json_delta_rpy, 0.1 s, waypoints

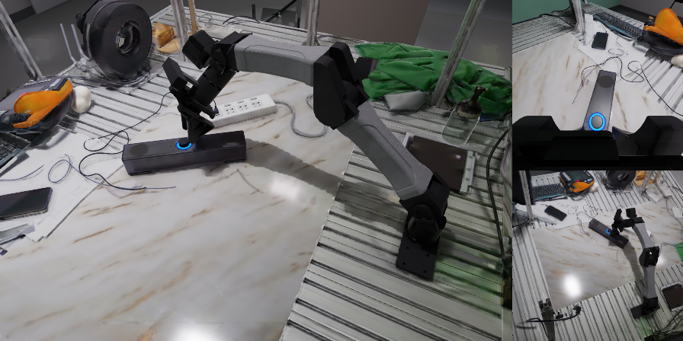R 581 6 88, 48 57 -67, 76 -65 -1, 55. Camera 127 512 645, 32 -60 -73, -89 -45 -2

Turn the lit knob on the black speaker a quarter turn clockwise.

{"arm": {"position": {"x": 5.4, "y": 9.4, "z": -13.0}, "rotation": {"roll": -0.1, "pitch": 1.1, "yaw": -0.2}, "grip": 0.77}}
